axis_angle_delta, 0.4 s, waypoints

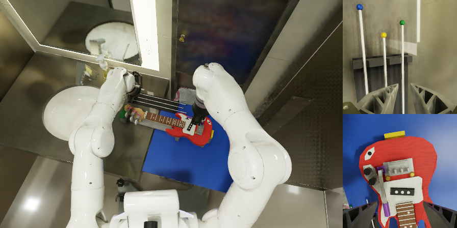R 451 -186 213, 0 0 -100, -90 44 0, 46. L 686 113 58, 39 -12 -92, 88 -26 40, 17. Camera 40 -39 1083, 44 -2 -90, -2 -100 1

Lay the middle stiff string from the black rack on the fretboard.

right position: 0.0 0.0 0.0; gripper: 4.6
left position: 1.5 -0.1 -3.9; rotation: 0.10 0.34 0.94 0.4; gripper: 1.8
